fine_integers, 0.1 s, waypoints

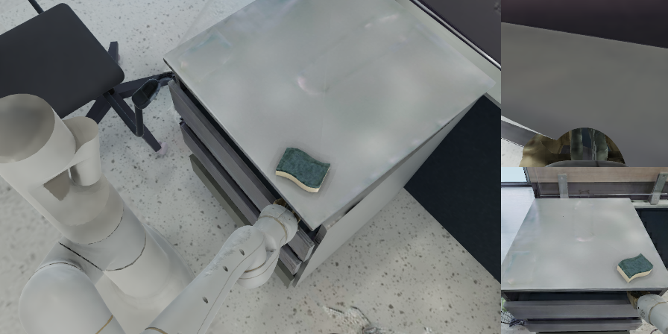R 414 -225 -128, 80 24 -55, 29 -96 0, 0. Camera 72 -465 947, 26 33 -91, 78 -63 0
41444,-22535,-12835,-26233,-3836,-14150,0

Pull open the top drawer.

37055,-22598,-13377,-26634,-5280,-12359,0
